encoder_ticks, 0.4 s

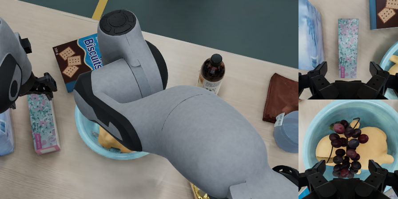R joints 21 29 19 -105 -12 132 95, 498 154 125, 0 0 -100, -100 6 0, 85. L joints 22 -10 -6 -153 -2 143 -63, 394 372 148, 0 0 -100, 59 -81 0, 85. Camera 122 -48 1037, 39 14 -91, 35 -94 0
2291,2373,2268,848,1910,3546,3129,85,2299,1936,1984,308,2030,3677,1335,85

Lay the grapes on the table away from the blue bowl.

2299,2389,2260,852,1903,3561,3147,85,2299,1936,1984,308,2030,3677,1335,85
